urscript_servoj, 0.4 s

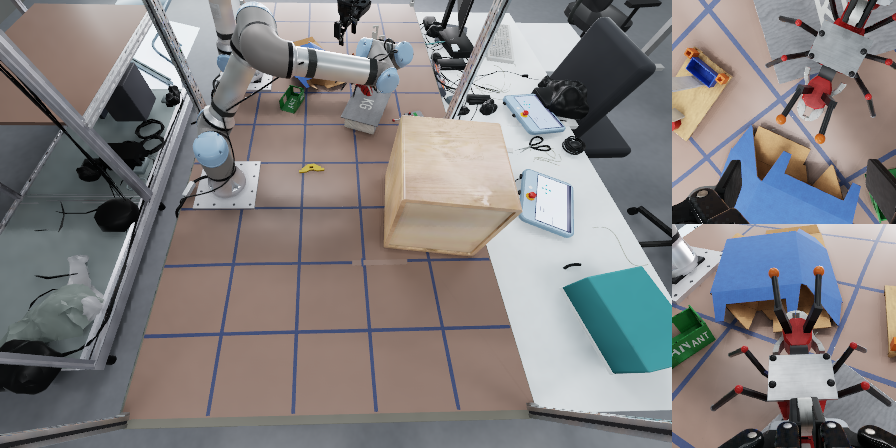R joints 102 -54 70 -88 -48 -109, 584 70 202, -36 62 -70, 89 45 -6, 11. L joints -99 -95 -91 -81 96 30, 517 185 301, 8 10 -99, -62 -77 -13, 89. Camera 421 -1124 993, 3 49 -87, 100 -3 2
servoj([1.7825, -0.9508, 1.2146, -1.5321, -0.8376, -1.9101]) # right
rq_move(223) # right
servoj([-1.7299, -1.6581, -1.5969, -1.4088, 1.6726, 0.5156]) # left
rq_move(0) # left

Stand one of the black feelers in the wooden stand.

rq_move(254) # right
servoj([-1.8574, -1.6927, -1.6419, -1.2842, 1.7546, 0.8167]) # left
